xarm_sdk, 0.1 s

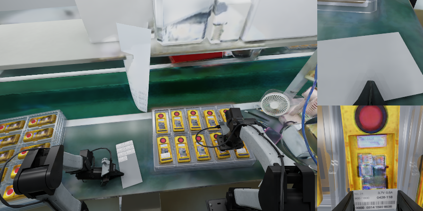R 239 -336 98, 16 -2 -99, 2 -100 2, 44. L 191 176 14, 2 -90 -44, -100 -4 3, 0. Camera -104 -10 847, 65 -4 -76, -9 -100 -3
right.set_servo_cartesian([238.7, -335.7, 98.3, 178.8, -9.0, 1.4])
right.set_gripper_position(377)
left.set_servo_cartesian([191.1, 175.6, 14.4, 176.2, -63.5, -84.3])
left.set_gripper_position(0)

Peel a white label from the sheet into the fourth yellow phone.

right.set_servo_cartesian([238.2, -332.2, 90.4, 180.4, -7.5, 1.6])
right.set_gripper_position(341)
left.set_servo_cartesian([191.3, 182.8, -1.6, 178.4, -58.1, -87.1])
